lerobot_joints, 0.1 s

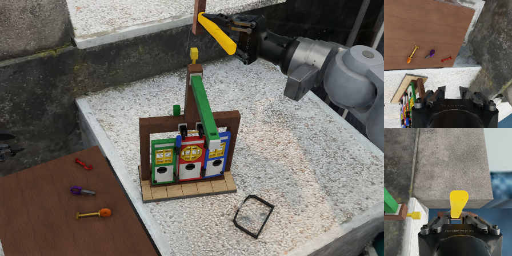R joints -122 -44 92 78 23 26 -4, 700 -98 476, 62 78 -1, 1 0 100, 20. L joints 93 22 -67 -105 107 -44 -24, 579 271 267, 64 -30 -71, 69 63 36, 29. Camera 2 3 869, 71 -10 -69, -7 -100 7
{"right_j1.pos": -122.3, "right_j2.pos": -43.7, "right_j3.pos": 92.4, "right_j4.pos": 78.1, "right_j5.pos": 23.4, "right_j6.pos": 26.0, "right_j7.pos": -4.1, "right_grip.pos": 20, "left_j1.pos": 93.5, "left_j2.pos": 22.1, "left_j3.pos": -67.1, "left_j4.pos": -105.0, "left_j5.pos": 106.6, "left_j6.pos": -43.6, "left_j7.pos": -24.0, "left_grip.pos": 29}

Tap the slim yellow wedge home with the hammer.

{"right_j1.pos": -123.8, "right_j2.pos": -43.1, "right_j3.pos": 91.8, "right_j4.pos": 79.5, "right_j5.pos": 21.1, "right_j6.pos": 25.4, "right_j7.pos": -1.0, "right_grip.pos": 0, "left_j1.pos": 93.5, "left_j2.pos": 22.1, "left_j3.pos": -67.1, "left_j4.pos": -105.0, "left_j5.pos": 106.6, "left_j6.pos": -43.6, "left_j7.pos": -24.0, "left_grip.pos": 29}
